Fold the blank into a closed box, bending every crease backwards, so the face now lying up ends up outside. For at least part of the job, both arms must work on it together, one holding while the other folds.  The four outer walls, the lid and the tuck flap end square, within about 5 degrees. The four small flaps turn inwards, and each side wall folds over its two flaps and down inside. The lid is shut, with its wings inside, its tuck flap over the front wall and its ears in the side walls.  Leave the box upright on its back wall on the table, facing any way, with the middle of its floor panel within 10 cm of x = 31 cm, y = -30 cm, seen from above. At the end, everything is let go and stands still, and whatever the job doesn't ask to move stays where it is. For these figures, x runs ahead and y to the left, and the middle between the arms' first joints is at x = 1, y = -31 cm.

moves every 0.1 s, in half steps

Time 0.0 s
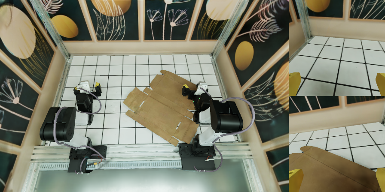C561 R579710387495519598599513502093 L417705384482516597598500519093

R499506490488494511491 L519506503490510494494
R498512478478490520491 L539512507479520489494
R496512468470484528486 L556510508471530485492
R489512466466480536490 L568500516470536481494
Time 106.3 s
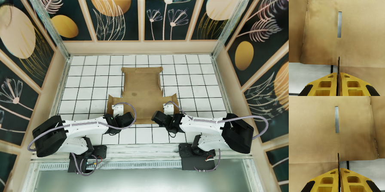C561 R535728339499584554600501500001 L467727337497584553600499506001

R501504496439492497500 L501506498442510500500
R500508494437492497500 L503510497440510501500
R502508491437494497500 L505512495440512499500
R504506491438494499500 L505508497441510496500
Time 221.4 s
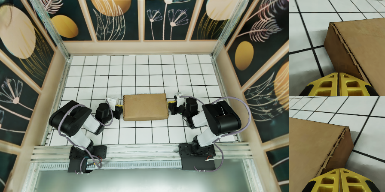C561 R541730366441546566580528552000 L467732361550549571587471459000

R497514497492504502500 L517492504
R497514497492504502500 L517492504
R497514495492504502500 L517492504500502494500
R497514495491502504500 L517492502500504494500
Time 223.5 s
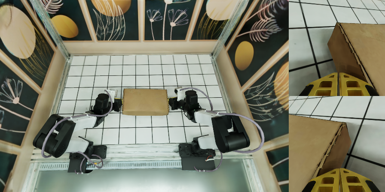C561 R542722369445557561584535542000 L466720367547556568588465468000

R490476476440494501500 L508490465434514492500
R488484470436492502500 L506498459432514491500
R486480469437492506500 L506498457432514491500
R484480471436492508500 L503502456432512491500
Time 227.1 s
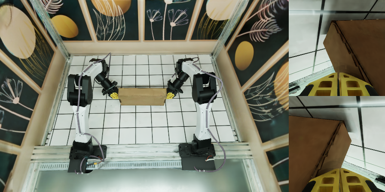C561 R537720367447569451585544471000 L463719367556570456583454532000

R494488491494502501500 L505492480487498499500
R494488491494502501500 L506492482489498499500
R494488491494502501500 L506492482489498499500
R494488491494502501500 L506492482489498499500
R494488491494502501500 L506492482489498499500
R494488491494502501500 L506492482489498499500
R494488491494502501500 L506492482489498499500
R494488491494502501500 L506492482489498499500
R494488491494502501500 L506492482489498499500
R494494491494502501500 L504498483489498499500
R494500493494502501500 L504502484489498499500
R495506495494502501500 L504508484489498499500
R495510495494502501500 L503512487489498499500
R494512500 L502514491491498498500
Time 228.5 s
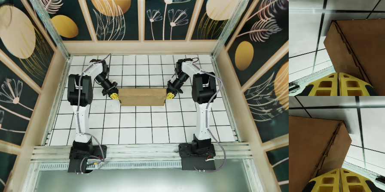C561 R537721367447569450585544470000 L463720366556569454583455533000

R495512503 L503514497493498498500
R496512507499502502500 L502512500
R496512509 L503512503
R497510511503502503500 L502512508500500500500
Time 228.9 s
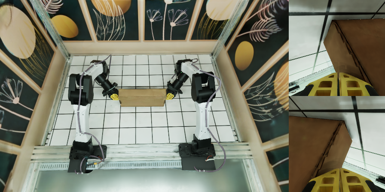C561 R537723368446568449584544469000 L463722366557567453582455535000

R498512515 L501512512
R495510514 L501512510
R497508511 L501510510
R496508507 L500508508
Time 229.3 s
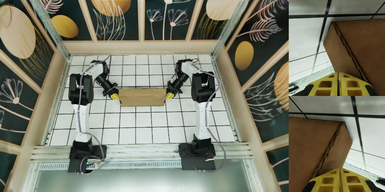C561 R537723369445567450584545469000 L463722367558567453582454535000

R497508505 L500508506
R497508505 L500508506
R497508505 L500508506
R497508505 L500508506
R497508505 L500508506
R497508505 L500508506
R497508505 L500508506
R497508505 L500508506
R497508505 L500508506
R497508505 L500508506
R501506506506500499500 L494506508505500503500
R505506505508500500500 L489506507509500502500
R510504506512500499500 L485504508511500503500
R514502505514500498500 L481502507513500503500
R531494498527500499500 L468492502528500503500
R547482496541500498500 L452480498540500504500
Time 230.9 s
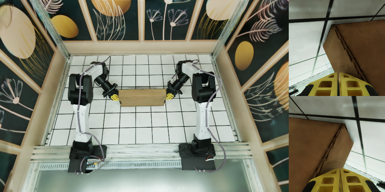C561 R537724368442567453582549470000 L463724366560566455580451535000

R561470497553500497500 L437466497553500505500
R573462504558500493500 L425456505560502509500
R567462503558506493514 L433454505560494509508
R553464497556510494508 L446456499558490510508
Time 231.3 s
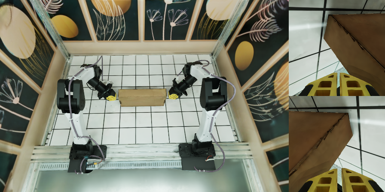C561 R542716366437573472578559479007 L458716363564572474577441525003

R541464490554514494507 L459456494556486510511
R533460493554518494500 L467450498556482508507
R533458500554522494509 L466450505555478506509
R534458504552526495506 L467450507555474506506
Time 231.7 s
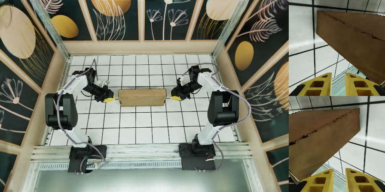C561 R543708361432573493574567490016 L457708359568573495573433514015

R534460504551528497509 L467452507553472507510
R534458506551530497506 L467450507553470505507
R534458506551532497509 L468448510553470505509
R533456508551532497507 L466448513555468505506
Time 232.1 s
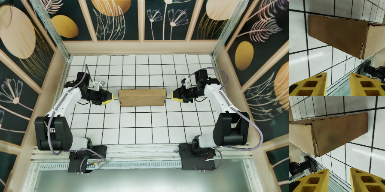C561 R543700357429569515569572498028 L457700354571568517569428506027

R531472517538528494500 L468464521541474508500
R531490525527522491500 L468480527527478510500
R531506531516520490500 L467494533518482512500
R532514527512518489500 L468502529514482513500
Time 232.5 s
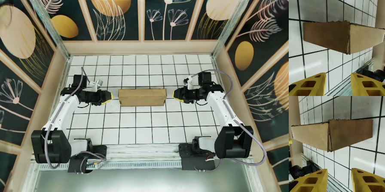C561 R543696357427565524567574503029 L457696354572565526567425501029

R531514525509518487500 L467504525512484514500
R531512523511516487500 L467504525512484514500
R528510520509514487500 L470502520512486514500
R525508516509510485500 L475502517510490514500
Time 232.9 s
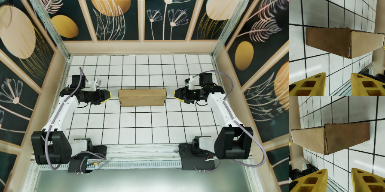C561 R545696358429564528567574501029 L455696356570564531567426501029

R520506513507508486500 L480504511505492513500
R515508509503506489500 L485508508501494510500
R510506506500504494500 L491506504500496508500
R504506501 L494504501
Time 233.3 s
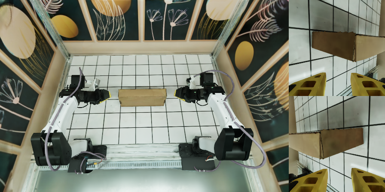C561 R547697360433567532571571501029 L453697357566567534570429502029

R502504500
hold
hold
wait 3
L515486500499502511495
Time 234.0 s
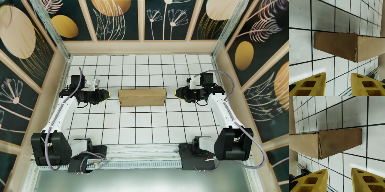C561 R547697360433567532571570501029 L453697357565568535571430503028

L525476502497502521495
L534464504495502530492
L532460504494500534493
L525470502490496540492
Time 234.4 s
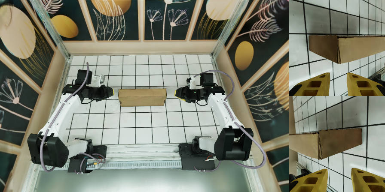C561 R547697360433567532571570501030 L460689359558574535580440496018

L520482499484494543493
L535504499480492544493
L548520500480490544500
L545528499481490540500
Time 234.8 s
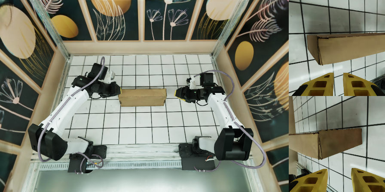C561 R547697360433567532571570501030 L470687359545584530589454496009

L547528505484488541500
L550524510486488543500
L550520508488490540500
L551522506488490542500
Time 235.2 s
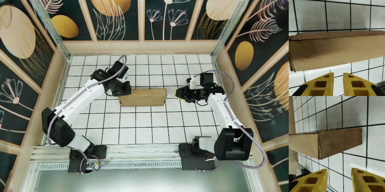C561 R547697360433567532571570501030 L482688360531591526595469497009

L549524504487488545500
L544522503488490542500
L543526499489492544495
L536528497487492547495
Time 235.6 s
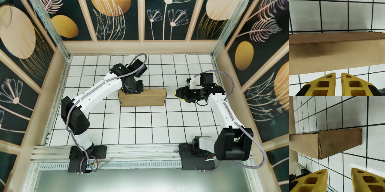C561 R547697360433567532571570501030 L495689362518596524598482499002

L536526495489492546495
L512526491489494538500
L482536486490494532500
L466542488492494525500
